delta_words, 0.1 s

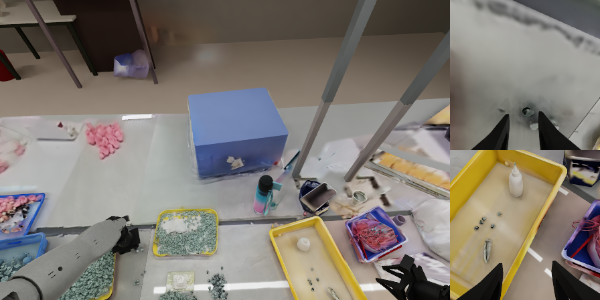R 485 794 149, -48 72 51, 73 0 68, 45. L -403 974 290, -1 100 0, 92 1 39, 27. Base. Camera 995, -1 76 64, 100 2 0

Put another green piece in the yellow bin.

R tipaway 0 open 1 L right 2 down 4 away 1 tipaway 0 open 1 B500500500
